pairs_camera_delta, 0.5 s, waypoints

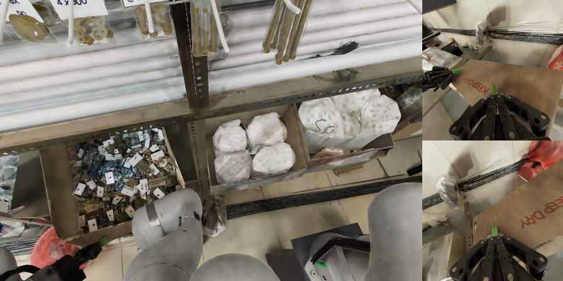R -173 287 848, -22 -1 97, -97 -9 -23, 0. L -387 364 812, 48 -28 83, -77 31 55, 0. Camera 1002, 0 -44 -90

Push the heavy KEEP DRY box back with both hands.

R: position x=-14 y=-29 z=+4 rotation rx=-0.3 ry=-0.4 rz=+1.2 | L: position x=-14 y=-28 z=+3 rotation rx=+0.5 ry=-2.0 rz=+0.9 grip=-1
